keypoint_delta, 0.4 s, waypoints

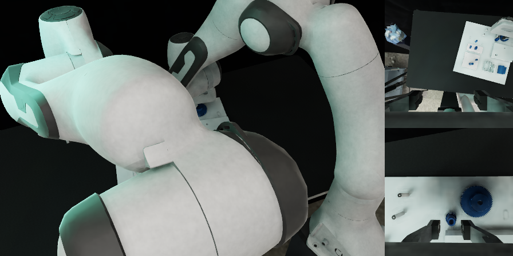R -24 915 956, 2 100 1, 98 -2 21, 32. L -220 630 598, -2 100 1, 89 1 46, 78. Camera 961, 0 72 69, 100 0 0

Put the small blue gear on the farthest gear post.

R503514500493499498502500500
